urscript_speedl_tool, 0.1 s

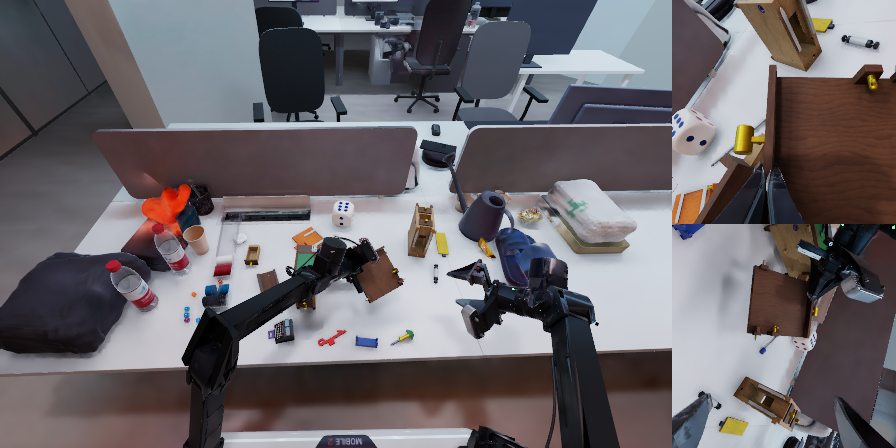R 295 601 368, -64 54 54, -41 -84 35, 81. L 78 694 522, 57 50 65, 47 45 -76, 6. Camera 865, 1 72 69, 100 -1 0

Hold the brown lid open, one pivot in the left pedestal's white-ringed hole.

speedl(in_tool([0.000, 0.000, 0.000, 0.00, 0.00, 0.00]), a=5) # right
rq_move(20) # right
speedl(in_tool([0.000, -0.077, -0.068, 0.06, 0.29, 0.63]), a=5) # left
rq_move(255) # left
